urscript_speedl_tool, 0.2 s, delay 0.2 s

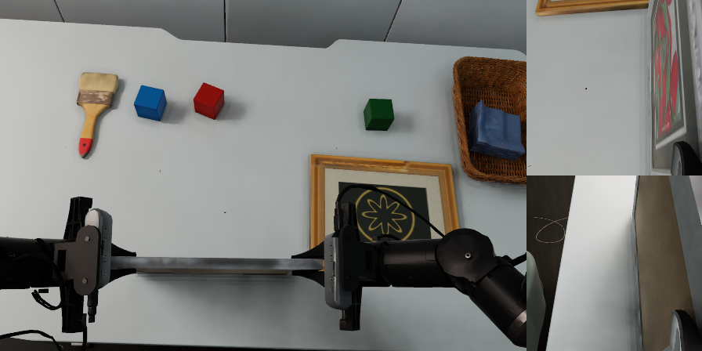R 93 637 153, -76 64 12, 0 -18 98, 14. L -154 631 151, 64 75 18, 4 21 -98, 15. Camera 852, 5 91 42, 100 -6 0

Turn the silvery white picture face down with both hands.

speedl(in_tool([-0.002, -0.001, 0.000, 0.00, 0.00, -0.02]), a=5) # right
rq_move(255) # right
speedl(in_tool([0.000, 0.000, 0.000, -0.03, -0.02, 0.01]), a=5) # left
rq_move(255) # left
